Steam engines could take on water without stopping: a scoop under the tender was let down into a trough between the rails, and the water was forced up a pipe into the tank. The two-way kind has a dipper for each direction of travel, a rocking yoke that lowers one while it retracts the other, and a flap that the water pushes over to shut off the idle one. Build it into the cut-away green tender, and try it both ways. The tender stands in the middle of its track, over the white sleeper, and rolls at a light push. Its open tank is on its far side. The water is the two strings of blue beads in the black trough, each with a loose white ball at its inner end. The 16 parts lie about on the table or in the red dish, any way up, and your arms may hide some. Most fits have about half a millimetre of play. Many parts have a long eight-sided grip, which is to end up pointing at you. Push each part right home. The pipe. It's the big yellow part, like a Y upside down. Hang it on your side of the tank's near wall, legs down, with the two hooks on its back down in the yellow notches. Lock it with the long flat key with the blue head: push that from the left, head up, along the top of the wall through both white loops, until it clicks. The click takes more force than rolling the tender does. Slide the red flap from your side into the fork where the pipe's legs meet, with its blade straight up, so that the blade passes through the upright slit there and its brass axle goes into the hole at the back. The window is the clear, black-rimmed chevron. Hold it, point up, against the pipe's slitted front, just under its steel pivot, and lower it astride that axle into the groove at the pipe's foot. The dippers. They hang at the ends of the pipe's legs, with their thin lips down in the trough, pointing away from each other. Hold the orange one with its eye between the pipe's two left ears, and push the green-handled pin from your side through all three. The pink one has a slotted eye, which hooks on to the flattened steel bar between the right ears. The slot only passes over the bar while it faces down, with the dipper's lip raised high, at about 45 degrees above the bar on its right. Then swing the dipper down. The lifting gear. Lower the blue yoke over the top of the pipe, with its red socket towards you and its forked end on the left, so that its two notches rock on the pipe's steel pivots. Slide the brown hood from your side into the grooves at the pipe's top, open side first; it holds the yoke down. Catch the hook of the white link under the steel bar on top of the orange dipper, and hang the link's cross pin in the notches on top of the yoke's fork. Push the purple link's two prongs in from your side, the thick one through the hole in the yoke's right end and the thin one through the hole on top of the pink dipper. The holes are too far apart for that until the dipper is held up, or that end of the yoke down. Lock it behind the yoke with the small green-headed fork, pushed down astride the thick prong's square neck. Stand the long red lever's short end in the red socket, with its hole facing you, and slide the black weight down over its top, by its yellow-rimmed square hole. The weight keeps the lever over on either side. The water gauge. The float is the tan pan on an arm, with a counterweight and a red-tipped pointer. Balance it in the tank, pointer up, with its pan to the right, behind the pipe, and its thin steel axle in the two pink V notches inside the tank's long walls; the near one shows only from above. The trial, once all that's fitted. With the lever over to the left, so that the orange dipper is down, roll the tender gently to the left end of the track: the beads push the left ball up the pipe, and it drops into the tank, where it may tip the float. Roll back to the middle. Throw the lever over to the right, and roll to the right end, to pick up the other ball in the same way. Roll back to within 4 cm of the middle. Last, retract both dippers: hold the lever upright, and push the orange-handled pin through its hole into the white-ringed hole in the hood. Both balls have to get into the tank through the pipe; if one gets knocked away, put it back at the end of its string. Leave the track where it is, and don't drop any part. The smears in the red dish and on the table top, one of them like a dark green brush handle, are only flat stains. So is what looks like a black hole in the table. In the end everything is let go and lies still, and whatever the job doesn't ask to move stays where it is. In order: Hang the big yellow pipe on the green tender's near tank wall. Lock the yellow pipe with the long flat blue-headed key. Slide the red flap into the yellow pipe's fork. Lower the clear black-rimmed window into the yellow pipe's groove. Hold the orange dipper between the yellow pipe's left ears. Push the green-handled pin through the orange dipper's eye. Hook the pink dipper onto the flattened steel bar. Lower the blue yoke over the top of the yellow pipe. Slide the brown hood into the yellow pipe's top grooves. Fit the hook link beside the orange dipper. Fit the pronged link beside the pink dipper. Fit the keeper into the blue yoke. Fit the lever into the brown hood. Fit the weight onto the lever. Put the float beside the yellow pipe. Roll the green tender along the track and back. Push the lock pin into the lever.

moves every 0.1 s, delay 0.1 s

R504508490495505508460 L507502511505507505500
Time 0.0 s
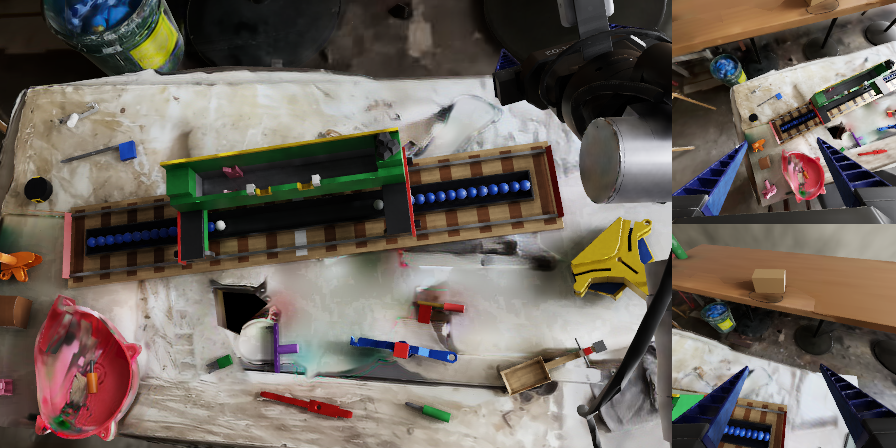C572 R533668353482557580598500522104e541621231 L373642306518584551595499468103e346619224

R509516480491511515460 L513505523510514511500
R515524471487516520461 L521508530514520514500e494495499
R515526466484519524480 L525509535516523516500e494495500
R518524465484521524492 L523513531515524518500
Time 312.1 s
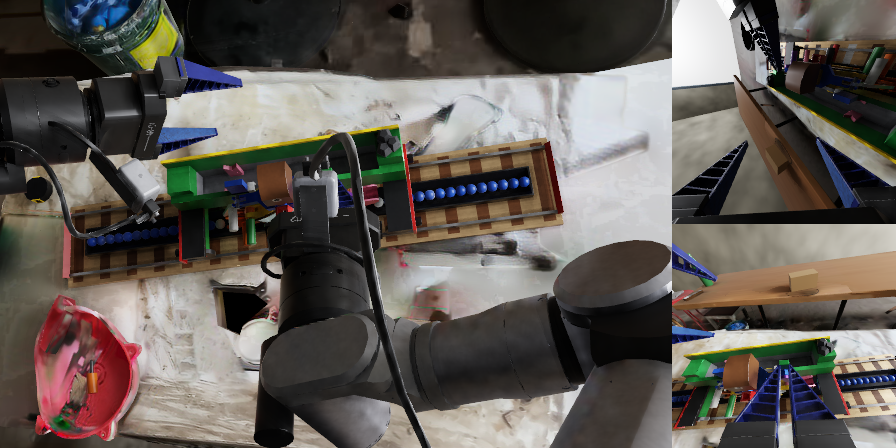C572 R467677319491544589599512505013e531612260 L441663335578558522444581484102e353608261

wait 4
R500500499
hold
hold
R500500501
hold
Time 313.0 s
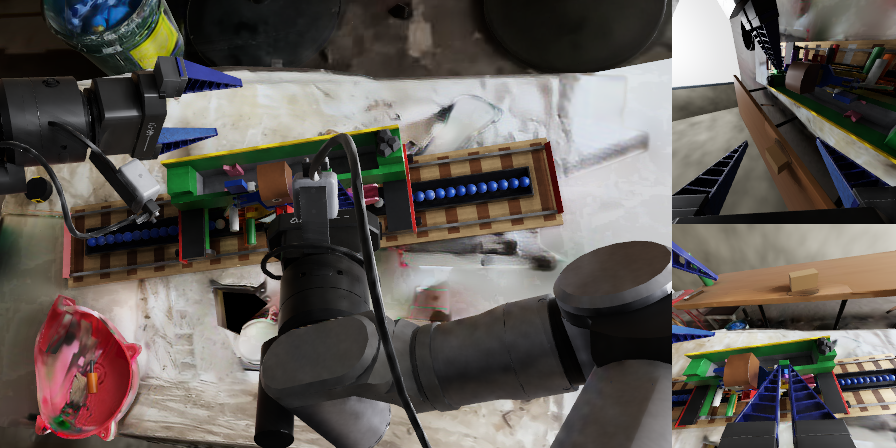C572 R467677319490544589599512505013e531612260 L441663335578558522444581484102e353608261

R500500501
R500500502
R500500502
hold
R500499502
R500499502
R500499502
hold
hold
R500499501
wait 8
R500500500500500500514
R500500500500500500509
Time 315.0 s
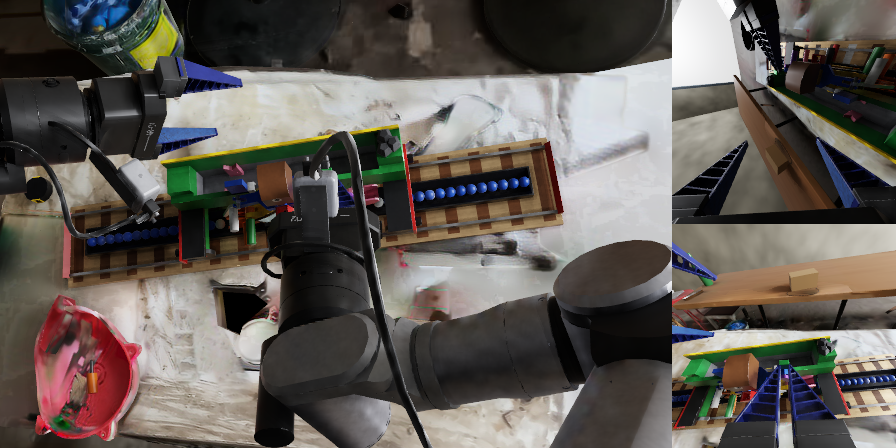C572 R467677319490544589599512505014e531612260 L441663335578558522444581484102e353608261

R500500500500500500506
hold
hold
hold
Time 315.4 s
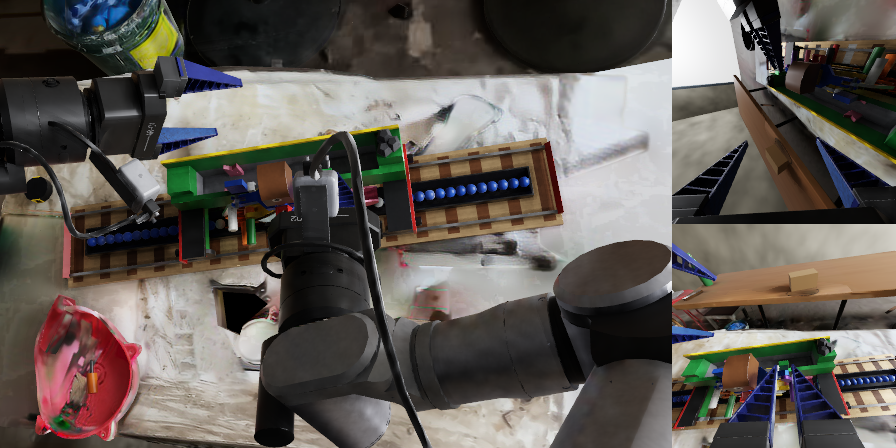C572 R467677319491544589599512505022e531612260 L441663335578558522444581484102e353608261

R501495484499499498500
R502491469498498497500
R495512459489491487500
R490531459482485477500
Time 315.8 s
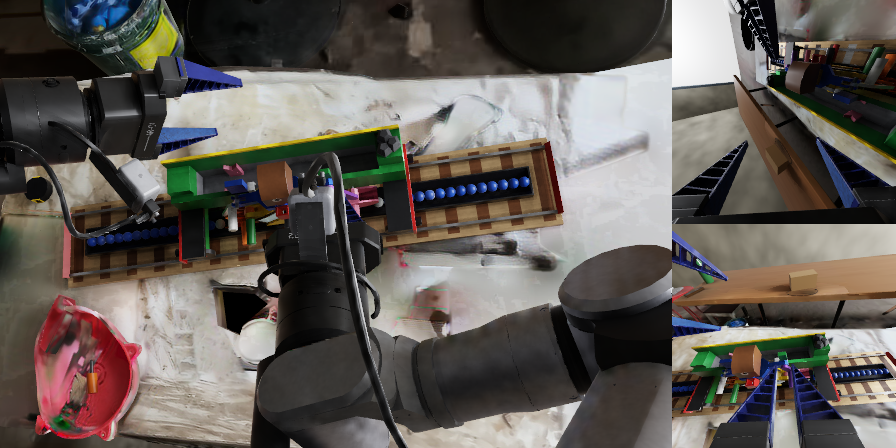C572 R468676311491548587600506507022e531612259 L441663335578558522444581484102e353608261

R485532462481481476515e486502507
R486532463480479477515e484502506
R487529460479478480508
R487523460480476481500
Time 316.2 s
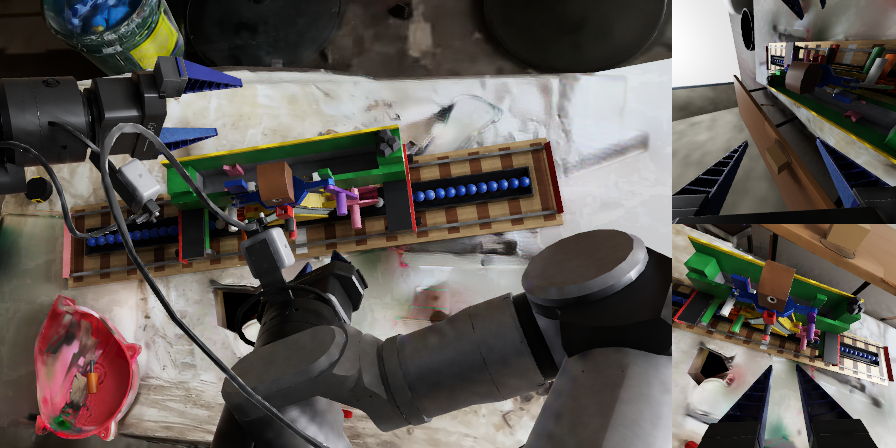C572 R462690294491576564590479538036e525612263 L441663335578558522444581484102e353608261

R489519456481474482500
R490515453480474484500e480499508
R493510451480474486500e483499505
R492506452480474489500
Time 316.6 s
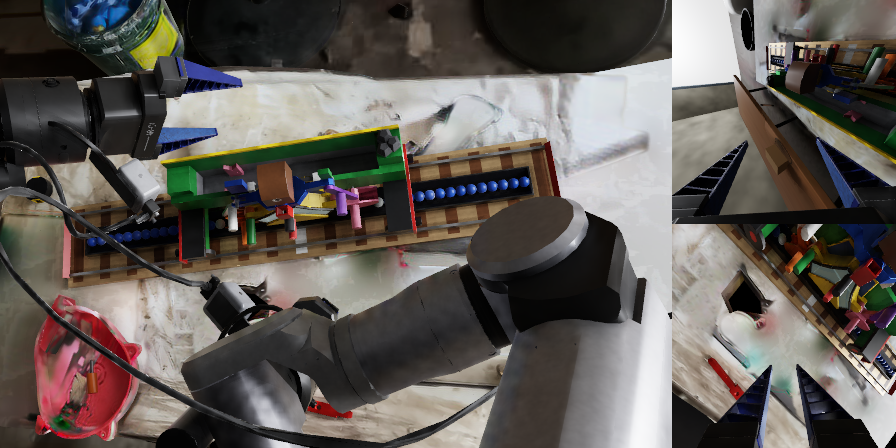C572 R458698275494594533561477576036e517610268 L441663335578558522444581484102e353608261

R494502458482477491500
R496499463485480493500
R498498470488484495500
R499498476490487497500e493503498
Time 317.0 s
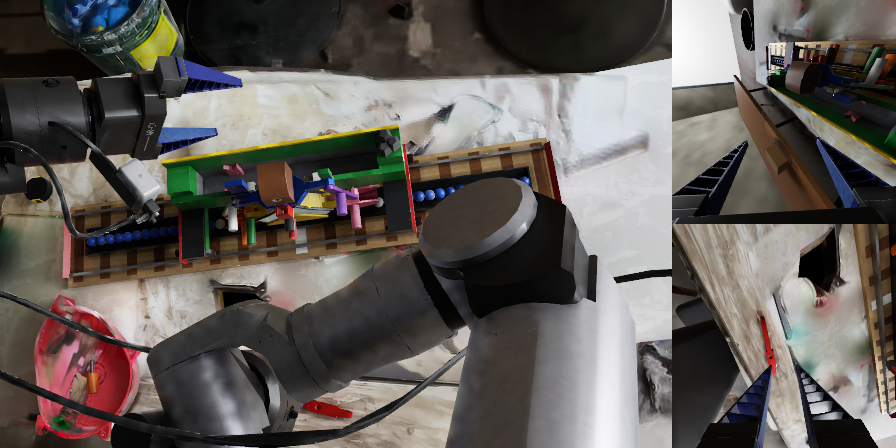C572 R455699257499600506531494595036e510608271 L441663335578558522444581484102e353608261

R499499487495493499500e498504497
R499500495
hold
hold
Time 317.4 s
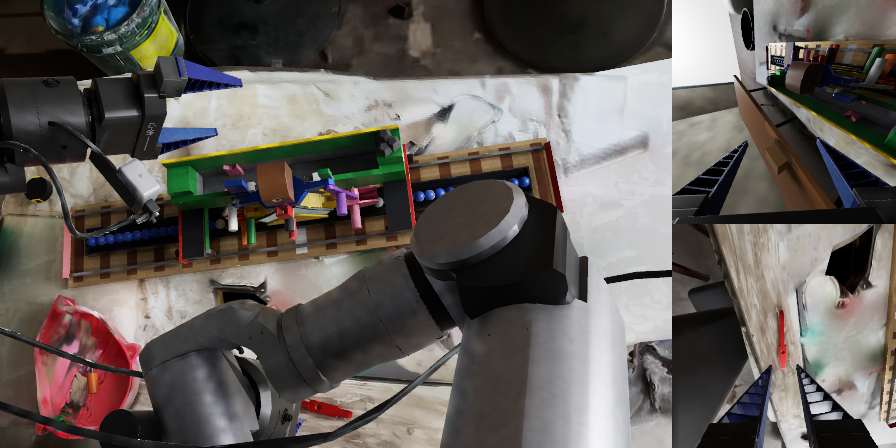C572 R455699253500600500523500597036e509609271 L441663335578558522444581484102e353608261

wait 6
R500510499
R500520499
R501524498
R501523499
R501520499
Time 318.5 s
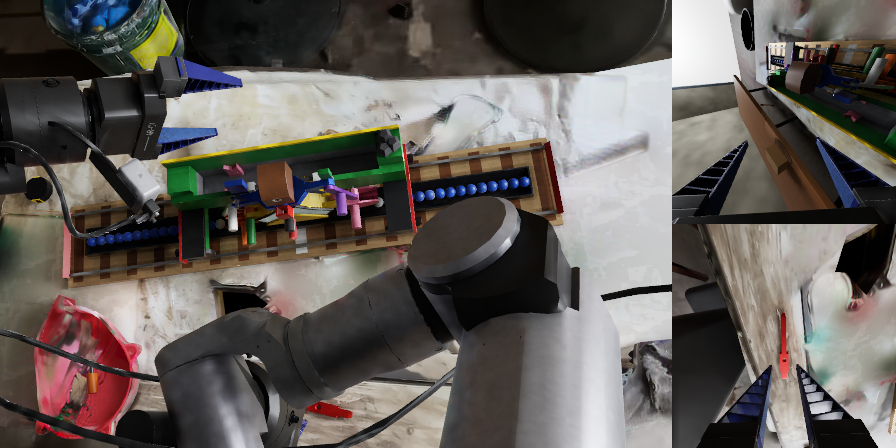C572 R454706252499600500522500597036e509612269 L441663335578558522444581484102e353608261

R501516500e502513488
R500511500e503512489
R500506499
R499502501500501500464
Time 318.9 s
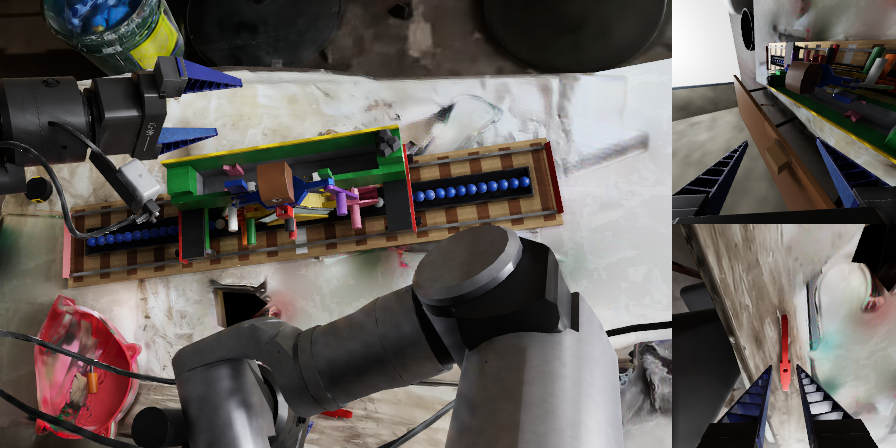C572 R455712252500600500522500597036e509615265 L441663335578558522444581484102e353608261

R498501501500501500464
R498500500500500500479
R498500500500500500487
R499500500500500500487
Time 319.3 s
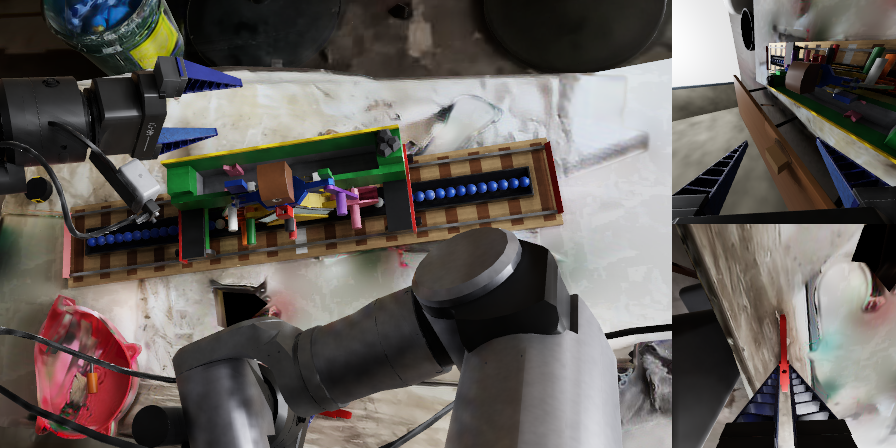C572 R455712252500600500523500597014e509616265 L441663335578558522444581484102e353608261

R499500500500500500487
R499489500
R499477500
R498472502
R498472502
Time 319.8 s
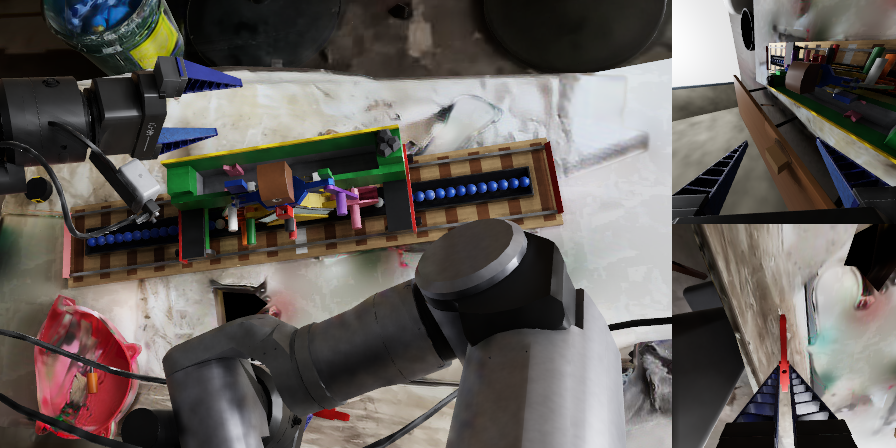C572 R455707251500600499523501597014e509614266 L441663335578558522444581484102e353608261

R499484502e504498502
R499495502e503501498
hold
hold
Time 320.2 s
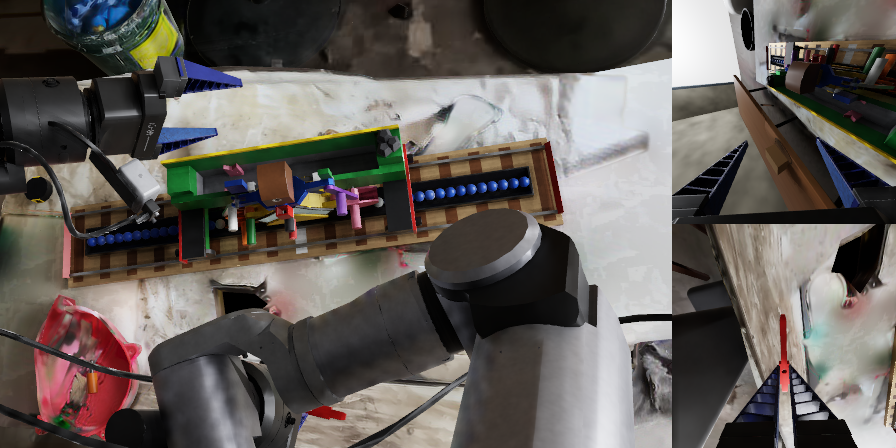C572 R455701252500600500523500597014e511613267 L441663335578558522444581484102e353608261

hold
R502486509
R504473517501501500490
R504464530503502500490
R505460534504502499490
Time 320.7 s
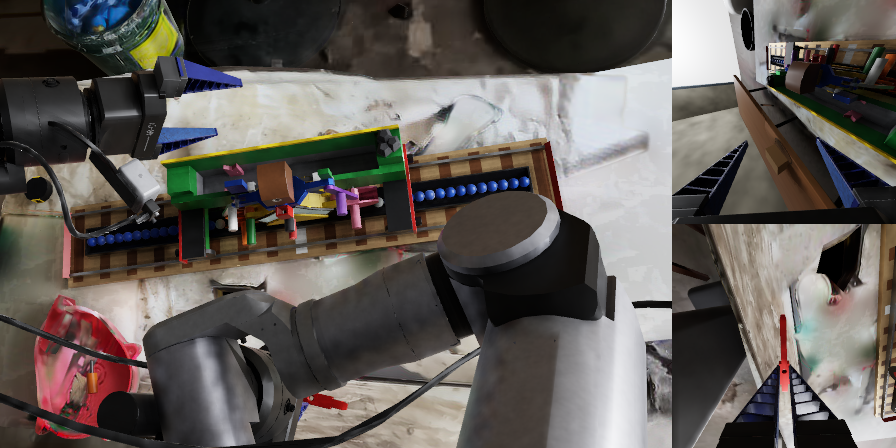C572 R457694256501600500524500597014e513609270 L441663335578558522444581484102e353608261

R505459539505502500490
R504460540505503501490
R504460541505504501490 L503499499500505499460
R502459540505504501490e506463516 L506497497501511498460
